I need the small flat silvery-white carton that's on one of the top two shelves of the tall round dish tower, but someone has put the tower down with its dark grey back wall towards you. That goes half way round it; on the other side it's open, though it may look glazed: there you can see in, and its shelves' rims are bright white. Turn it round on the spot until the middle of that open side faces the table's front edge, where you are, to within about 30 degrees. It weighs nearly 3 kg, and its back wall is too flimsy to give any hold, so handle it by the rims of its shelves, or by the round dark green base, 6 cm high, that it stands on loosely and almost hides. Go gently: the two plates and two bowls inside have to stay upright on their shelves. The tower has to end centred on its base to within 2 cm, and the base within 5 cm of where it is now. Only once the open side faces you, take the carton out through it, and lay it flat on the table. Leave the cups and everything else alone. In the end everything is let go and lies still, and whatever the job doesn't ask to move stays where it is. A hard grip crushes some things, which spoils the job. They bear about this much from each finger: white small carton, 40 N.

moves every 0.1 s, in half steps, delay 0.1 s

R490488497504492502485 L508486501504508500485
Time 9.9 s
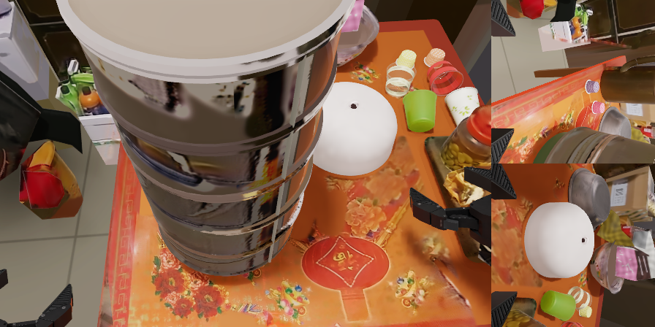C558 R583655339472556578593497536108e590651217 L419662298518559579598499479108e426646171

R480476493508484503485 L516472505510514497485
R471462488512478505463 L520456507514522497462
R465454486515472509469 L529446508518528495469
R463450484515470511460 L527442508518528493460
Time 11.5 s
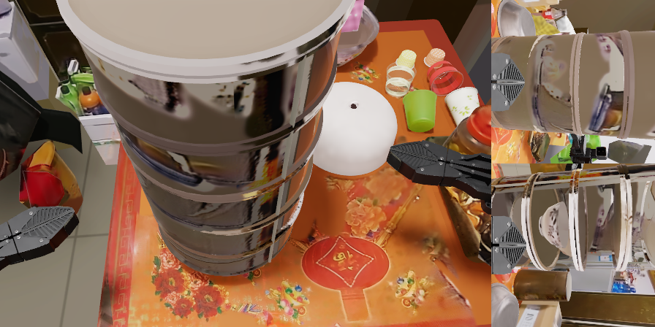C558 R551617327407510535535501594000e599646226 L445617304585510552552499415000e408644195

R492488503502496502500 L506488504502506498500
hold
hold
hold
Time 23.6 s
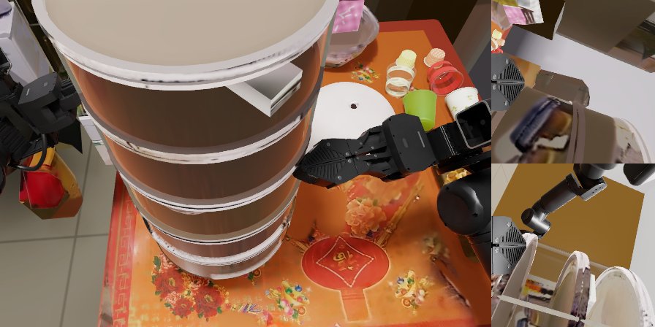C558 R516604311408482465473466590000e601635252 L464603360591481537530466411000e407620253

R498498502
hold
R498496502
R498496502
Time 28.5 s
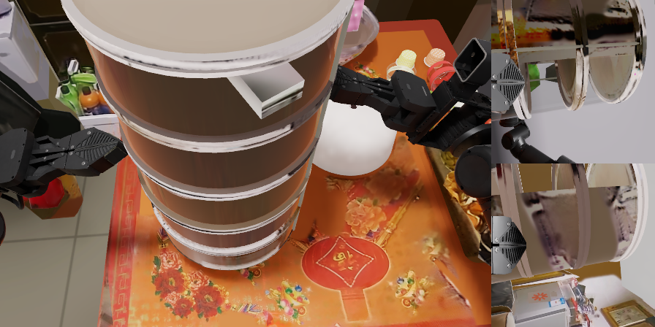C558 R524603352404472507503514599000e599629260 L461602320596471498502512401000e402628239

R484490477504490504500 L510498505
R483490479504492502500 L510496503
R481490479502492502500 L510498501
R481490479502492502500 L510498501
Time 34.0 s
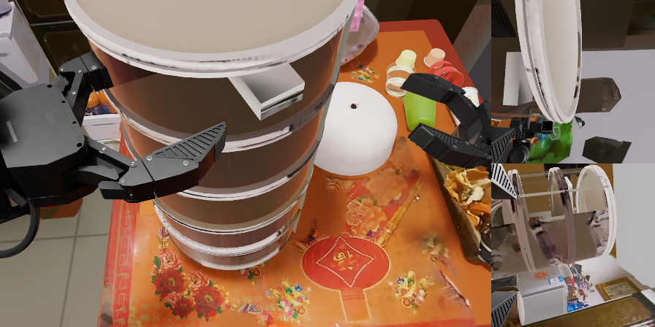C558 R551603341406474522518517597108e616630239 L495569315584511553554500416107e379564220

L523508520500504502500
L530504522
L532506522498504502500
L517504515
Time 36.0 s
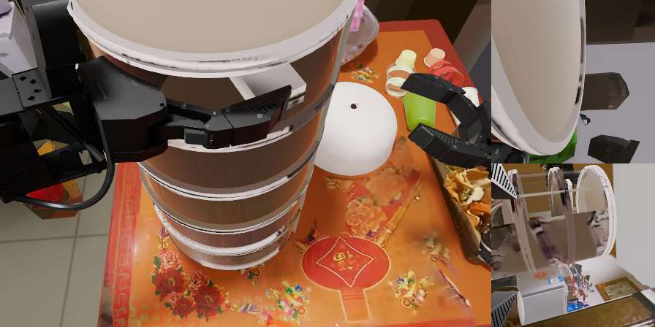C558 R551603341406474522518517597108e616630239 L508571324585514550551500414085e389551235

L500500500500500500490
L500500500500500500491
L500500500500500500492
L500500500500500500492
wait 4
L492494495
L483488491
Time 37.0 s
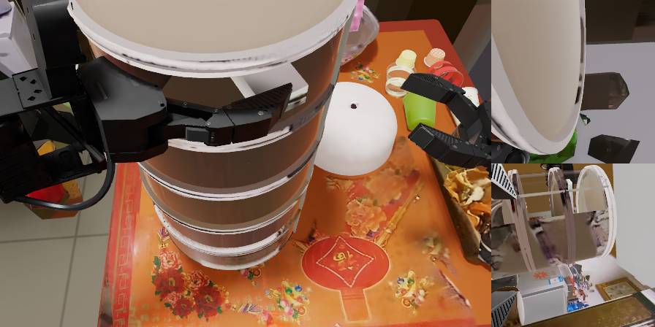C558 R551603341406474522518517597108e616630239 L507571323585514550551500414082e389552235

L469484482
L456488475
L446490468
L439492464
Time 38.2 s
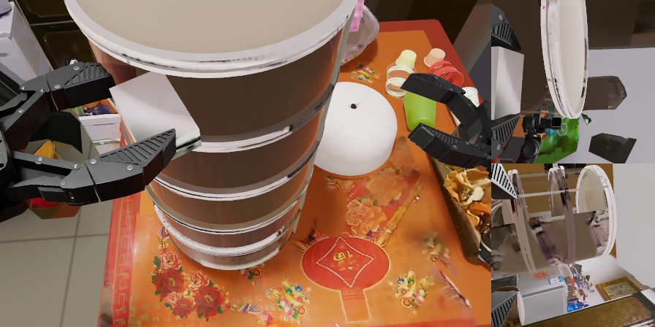C558 R551603341406474522518517597108e616630239 L480569307584515552553499415082e376581209

L464488474
L464494476502496498490
L452506465500496500490
L439504460502494500490
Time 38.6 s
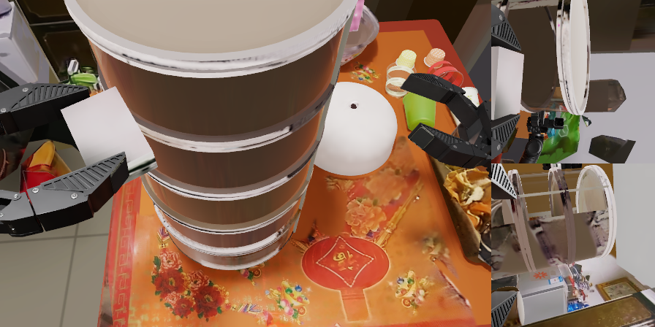C558 R551603341406474522518517597108e616630239 L469569300583515554555499416081e377599204

L464500476
L477522482
L474550476500496500490
L472554474500494498490
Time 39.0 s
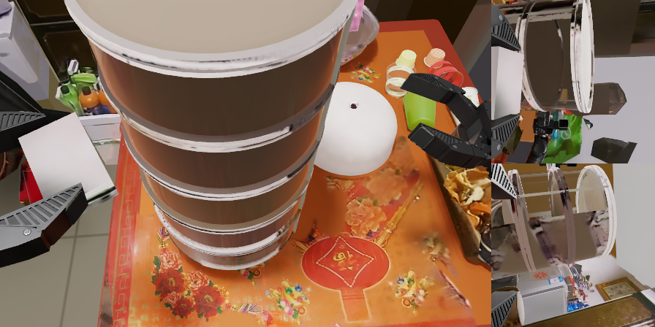C558 R551603341406474522518517597108e616630239 L463573296581515557557500418081e381610199

L485558481500496500490
L495568490498496500490
L501574492496496500490
L503544492
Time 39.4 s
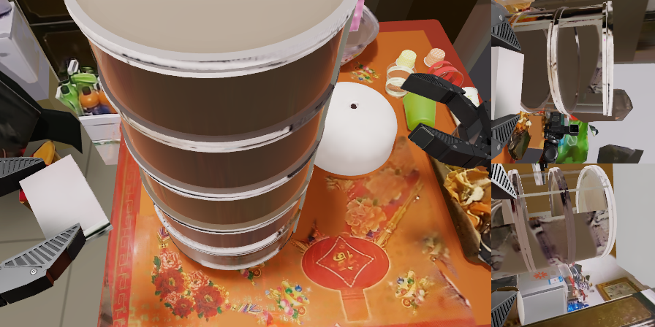C558 R551603341406474522518517597108e616630239 L459586293578515560561501421081e389623191

L506544494498498500490
L502562498500496502490
L506576496496496500490
L508546495
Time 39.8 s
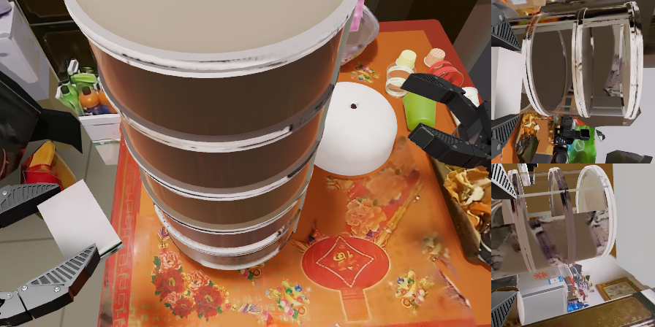C558 R551603341406474522518517597108e616630239 L459597293576517563563501423081e395629184

L508546493496500500490
L504562498498498502490
L506576496496496500490
L508546495
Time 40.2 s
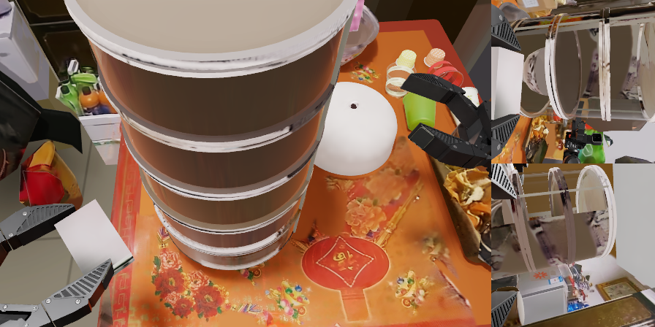C558 R551603341406474522518517597108e616630239 L459609293574519564565501424081e401632177

L508546495
L504560498498498502490
L506576498494496500490
L506546498
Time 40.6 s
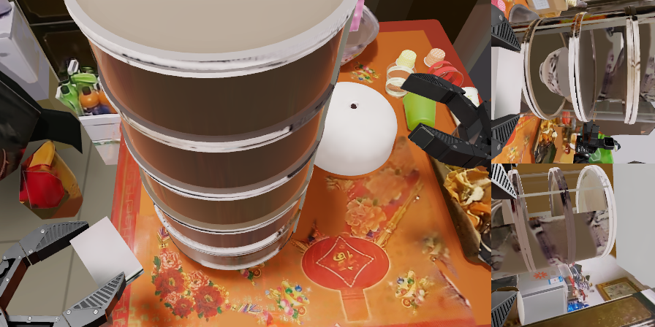C558 R551603341406474522518517597108e616630239 L459620293572521566567502426081e405633171

L506548496496498498490
L504562498
L506576498496496498490
L504548498
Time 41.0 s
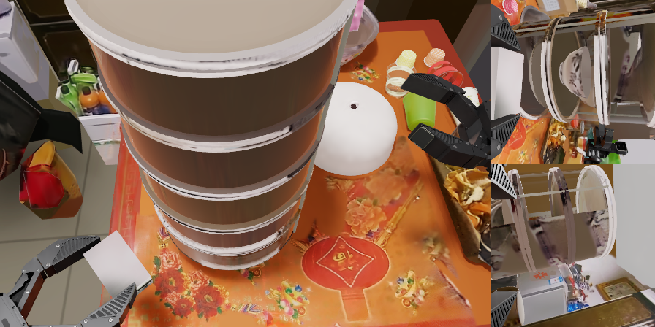C558 R551603341406474522518517597108e616630239 L460631293571522567569501427081e409633167

L504548498
L502562500498498500490
L504578498494496500490
L506546498
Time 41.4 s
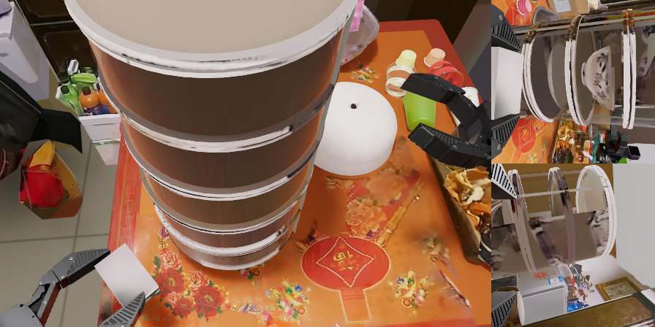C558 R551603341406474522518517597108e616630239 L460643293569524568570501429081e412633165

L504546498e522514497
L502560500e526518498
L504574500498496498490
L504546500
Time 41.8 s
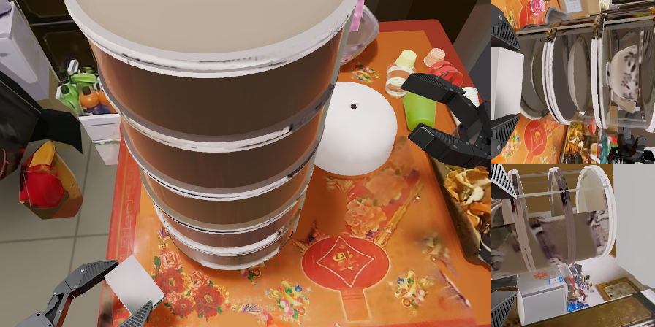C558 R551603341406474522518517597108e616630239 L460654293568525569571501430081e415635164

L504546500
L502560502
L504576500498498500490
L504546500
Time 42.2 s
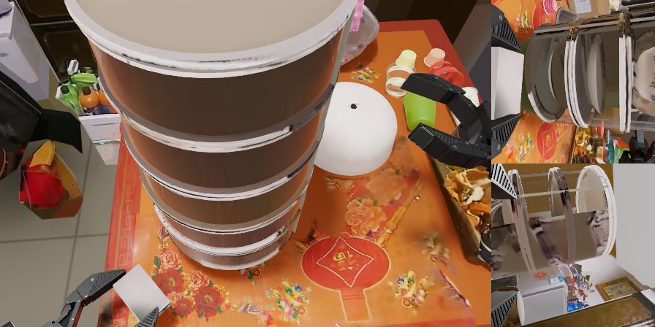C558 R551603341406474522518517597108e616630239 L460666293567525570572501431081e418638165

L504540500
L502544502
L504550498
L504528500
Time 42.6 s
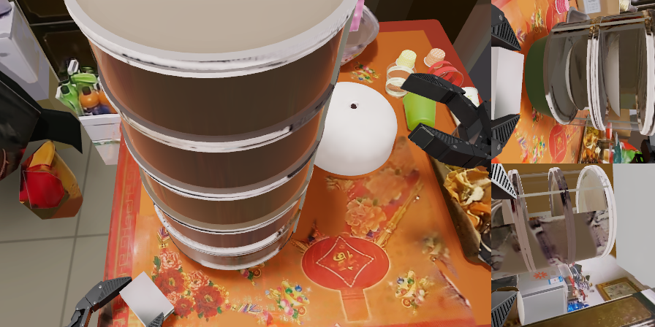C558 R551603341406474522518517597108e616630239 L460676293566526570573501431081e420640167

L504522500
L504522500
L504524498
L504518500
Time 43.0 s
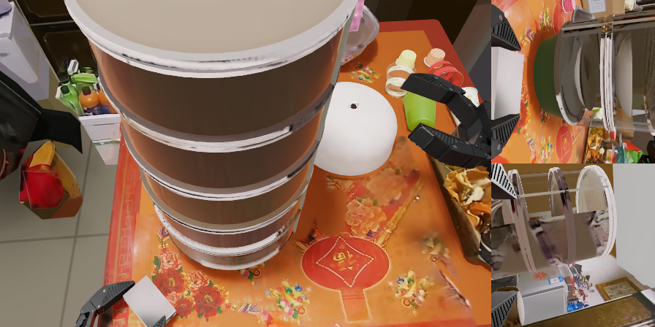C558 R551603341406474522518517597108e616630239 L460680293566526570573501431081e421641168

L504510500
L504508500
L504510500
L504514500
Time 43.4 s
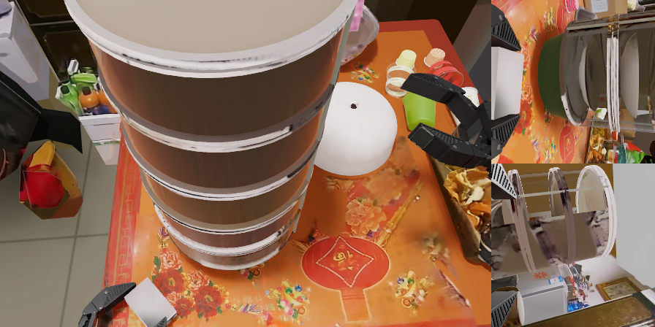C558 R551603341406474522518517597108e616630239 L460683293566526570573501431081e422642169

L504508500
L504506500
L504508500
L504506498
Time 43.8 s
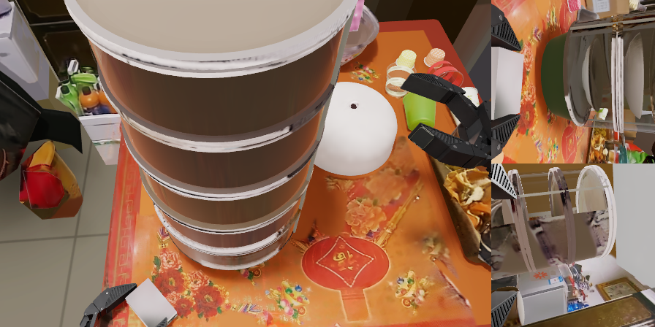C558 R551603341406474522518517597108e616630239 L460684293566526570573501431081e422643169

L504502498
L504502498
L504502498
L504502498
L504502498
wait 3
L502502500498500500527
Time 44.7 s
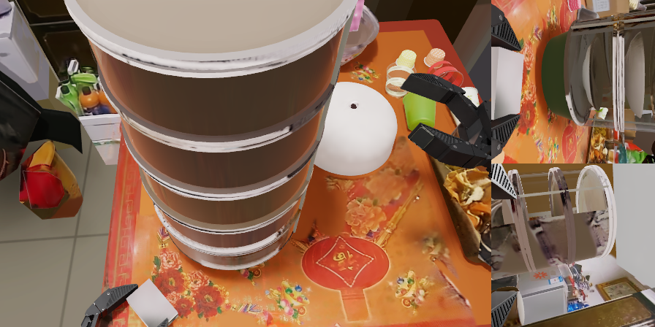C558 R551603341406474522518517597108e616630239 L460685293567525570572500431081e423643169

L502502500498500500527
L500498500500500500522
L498496502500500500510
hold
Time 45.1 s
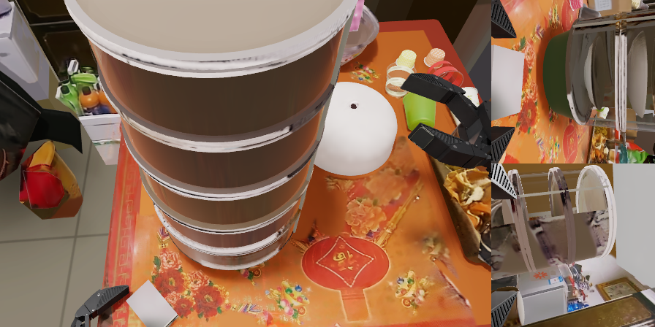C558 R551603341406474522518517597108e616630239 L461685293567526570572500431106e423643169

hold
hold
hold
L496486496
L491472493
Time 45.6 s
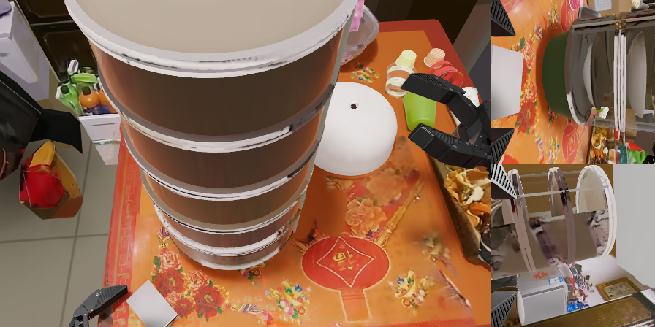C558 R551603341406474522518517597108e616630239 L460685293567526570572499431108e422642169

L483448483
L476432478
L470418468
L465412462
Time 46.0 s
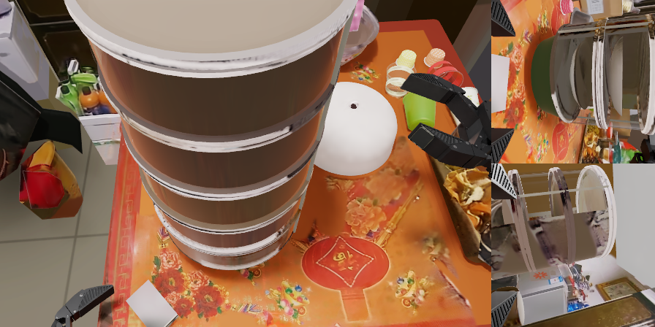C558 R551603341406474522518517597108e616630239 L457673289567526570572499431108e419638164

L478448475
L493486490
hold
hold
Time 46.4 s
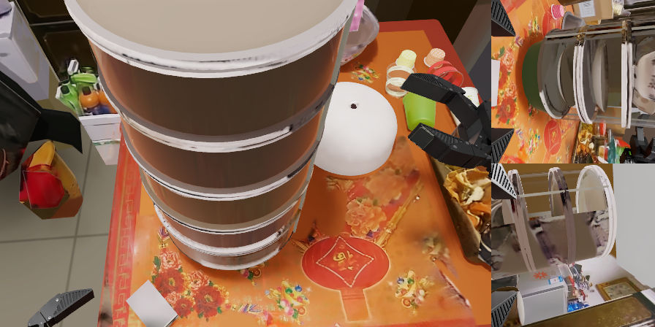C558 R551603341406474522518517597108e616630239 L453664285567526570572500431108e417632159

hold
hold
hold
hold
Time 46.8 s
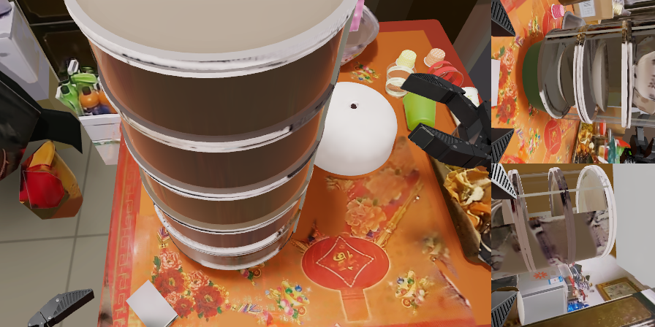C558 R551603341406474522518517597108e616630239 L453664285567526570572500431108e417632159

hold
hold
hold
hold
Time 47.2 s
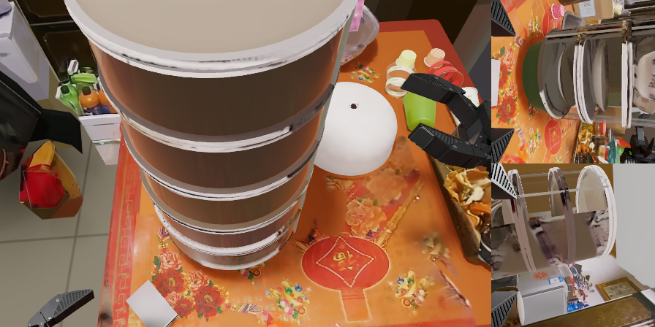C558 R551603341406474522518517597108e616630239 L453664285567526570572500431108e417632159

hold
hold
hold
hold
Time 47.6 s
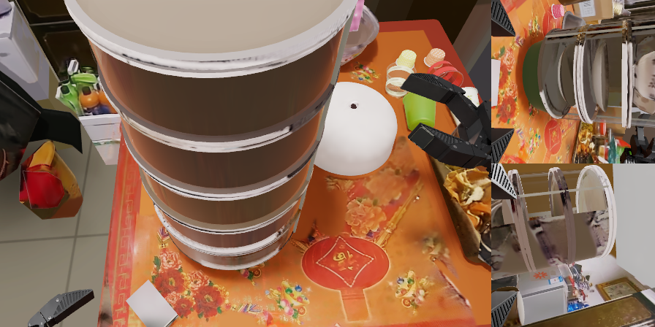C558 R551603341406474522518517597108e616630239 L453664285567526570572500431108e417632159

done
